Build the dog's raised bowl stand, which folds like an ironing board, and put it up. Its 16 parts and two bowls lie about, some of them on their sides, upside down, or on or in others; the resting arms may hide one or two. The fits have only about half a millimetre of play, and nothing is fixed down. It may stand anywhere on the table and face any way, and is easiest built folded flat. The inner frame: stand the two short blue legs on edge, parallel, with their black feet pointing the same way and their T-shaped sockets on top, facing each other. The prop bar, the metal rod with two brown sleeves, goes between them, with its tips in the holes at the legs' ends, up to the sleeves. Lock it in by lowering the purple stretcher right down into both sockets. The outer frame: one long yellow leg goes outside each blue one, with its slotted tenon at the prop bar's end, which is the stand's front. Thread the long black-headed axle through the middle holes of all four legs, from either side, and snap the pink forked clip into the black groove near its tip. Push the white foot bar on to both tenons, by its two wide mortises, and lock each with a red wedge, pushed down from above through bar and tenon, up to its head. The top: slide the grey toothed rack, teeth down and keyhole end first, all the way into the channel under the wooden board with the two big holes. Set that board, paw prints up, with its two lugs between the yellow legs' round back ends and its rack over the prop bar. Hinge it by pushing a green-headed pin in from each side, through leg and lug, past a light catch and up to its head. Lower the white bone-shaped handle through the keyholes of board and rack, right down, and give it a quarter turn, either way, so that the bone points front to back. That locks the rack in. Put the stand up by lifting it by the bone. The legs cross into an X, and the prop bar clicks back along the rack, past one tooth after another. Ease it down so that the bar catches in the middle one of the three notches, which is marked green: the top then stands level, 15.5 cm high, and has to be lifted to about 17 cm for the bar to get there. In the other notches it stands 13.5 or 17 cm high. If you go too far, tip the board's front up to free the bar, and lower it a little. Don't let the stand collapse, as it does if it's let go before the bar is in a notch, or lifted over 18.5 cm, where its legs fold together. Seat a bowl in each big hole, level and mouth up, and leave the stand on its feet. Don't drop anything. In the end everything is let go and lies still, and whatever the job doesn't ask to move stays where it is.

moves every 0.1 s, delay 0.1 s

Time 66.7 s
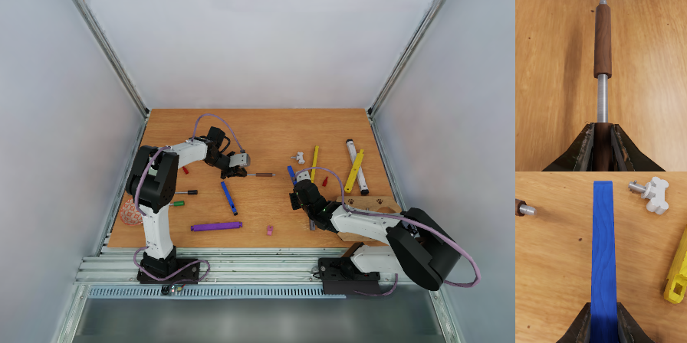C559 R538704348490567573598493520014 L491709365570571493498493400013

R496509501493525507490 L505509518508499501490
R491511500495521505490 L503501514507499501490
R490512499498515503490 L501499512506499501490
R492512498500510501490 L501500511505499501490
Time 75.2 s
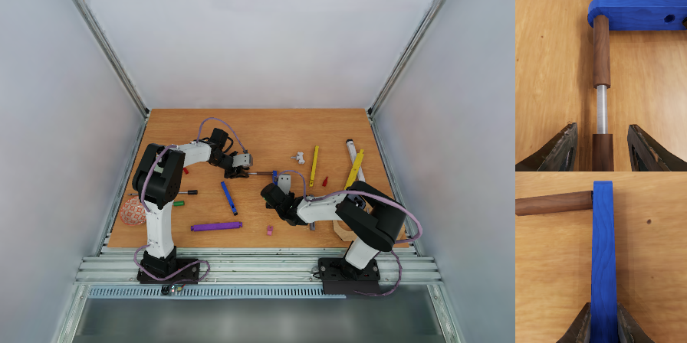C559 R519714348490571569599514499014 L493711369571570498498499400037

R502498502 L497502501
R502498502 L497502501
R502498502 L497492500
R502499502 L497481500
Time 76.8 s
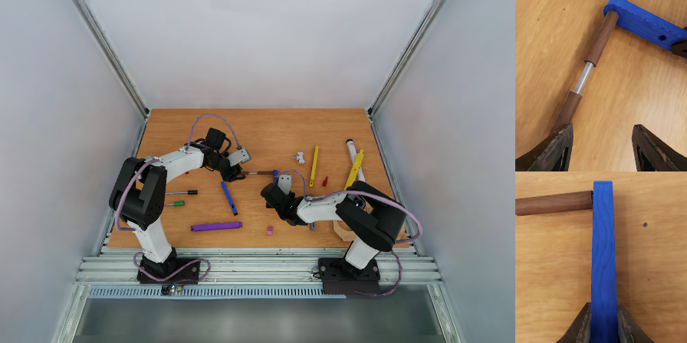C559 R519713349492571570599513499014 L487700362558581512542482411043

L485499496490470509500
L484499496490470509500
L482500493489470509500
L481501490489470509500
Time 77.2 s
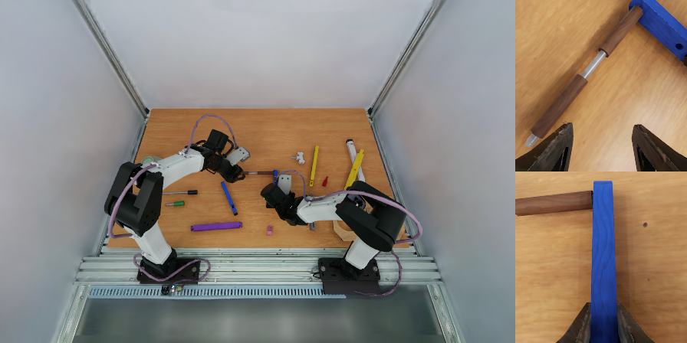C559 R519713349492571570599513499014 L485700361549585517564478426043

L481502490489470510500
L481502489489470510500
L481502489488470510500
L480500490489469510500
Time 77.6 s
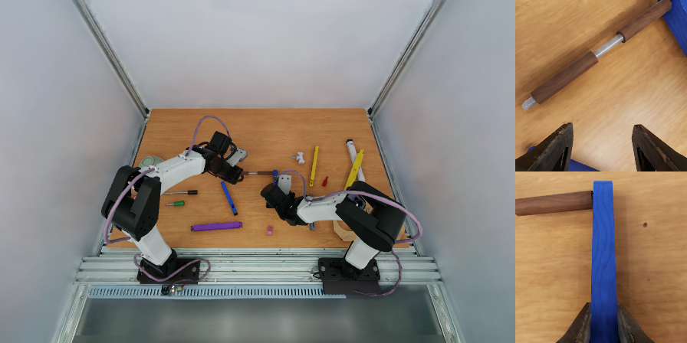C559 R519713349492571570599513499014 L482701358539590518581476446043

L480498492490469510500
L481494494491470510500
L483491496492470509500
L484490497493470509500
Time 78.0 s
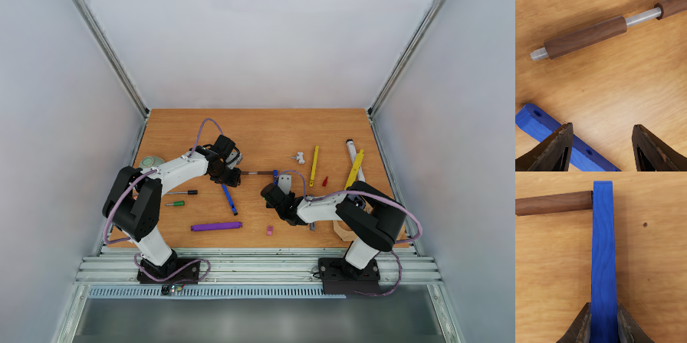C559 R519713349492571570599513499014 L478702354527595515593478471043

L483492495492470510500
L482494494491470510500
L482496493491470511500
L481499493490471511500
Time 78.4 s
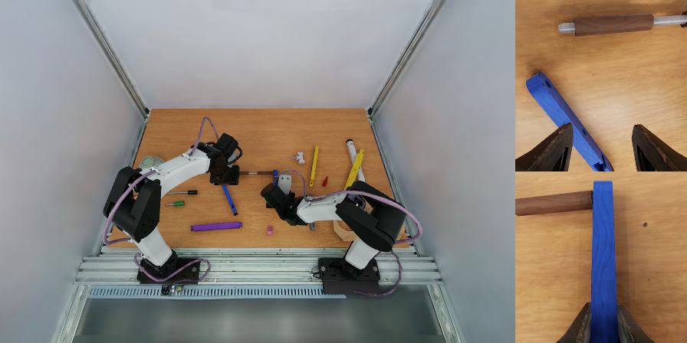C559 R519713349492571570599513499014 L476700352519597513598481496043

L481502491489472512500
L481504491489474512500
L483504492491478511500
L483503492492479511500
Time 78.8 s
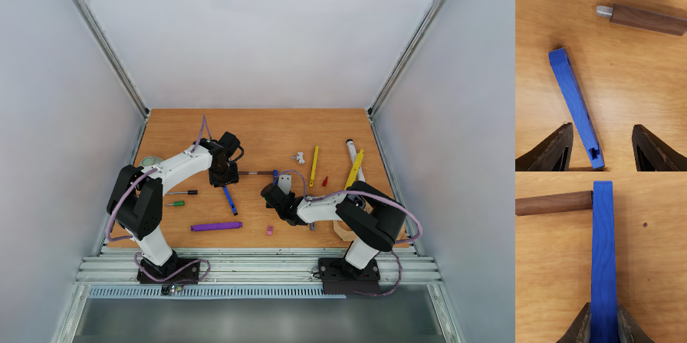C559 R519713349492571570599513499014 L474700350511599507597488520043

L483502493492479511500
L484502494492480510500
L485503496494485509500
L486503497496491508500
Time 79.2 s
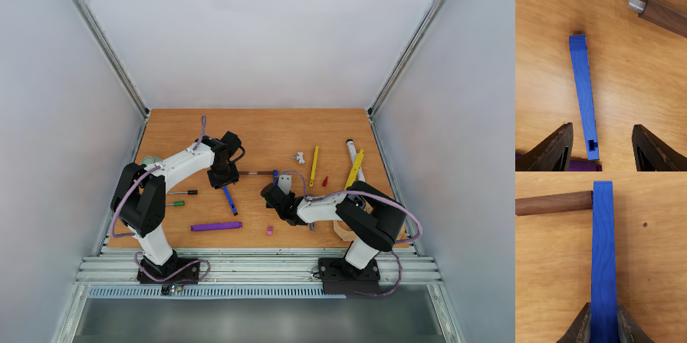C559 R519713349492571570599513499014 L472699348508600502594492534043

L488502498498494508500
L489502500499496507500
L490502501499497507500
L490502501499498507500
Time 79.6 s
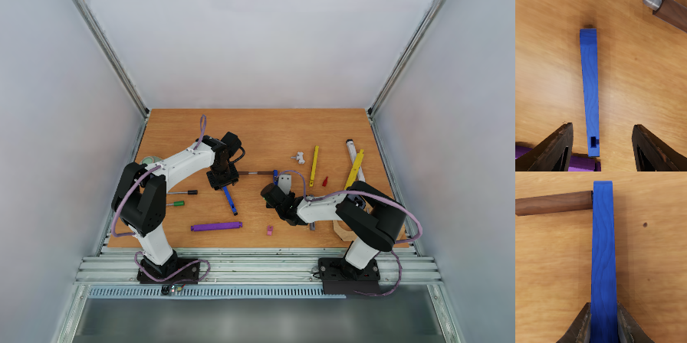C559 R519713349492571570599513499014 L471700347506600501592495539043

L491502501499498506500
L493501501500499504500
L495500500
hold
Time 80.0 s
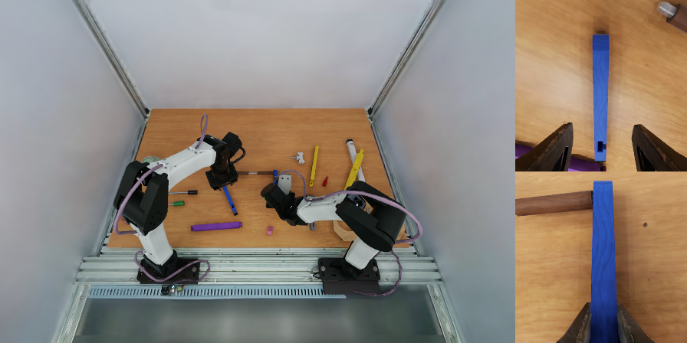C559 R519713349492571570599513499014 L469700347500600500592500540043

hold
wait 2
L501511500
L501520500
L501524500
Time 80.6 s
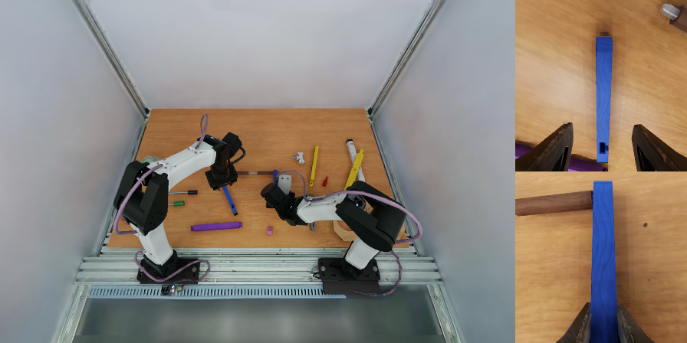C559 R519713349491571570599513499014 L469701348500600500592500540043

L500529499
L501528499
L501525500
L501521499
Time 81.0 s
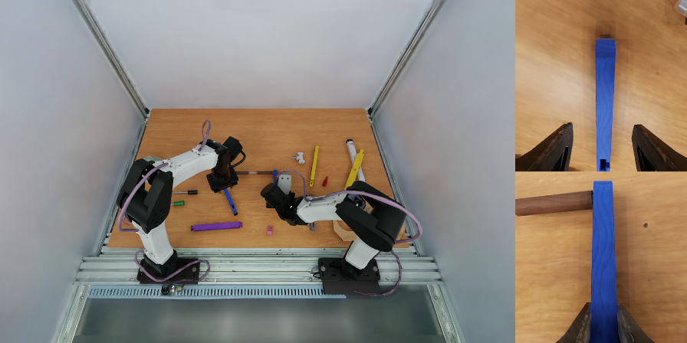C559 R519713349491571570599513499014 L469707347500600500592500540043

L501518499
L500517498
L500518498
L499519497
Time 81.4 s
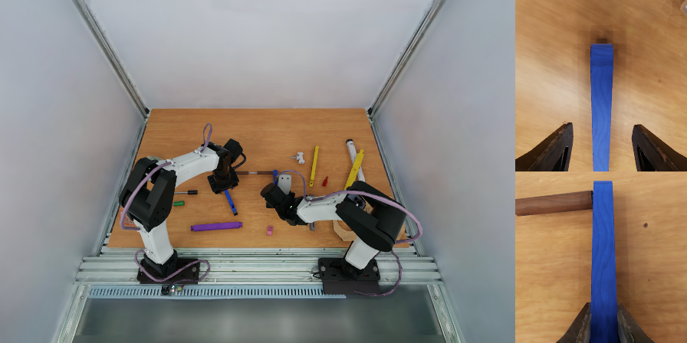C559 R519713349491571570599513499014 L469710348500600501592499540043

L499519497
L499515497
L499512497
L499509497
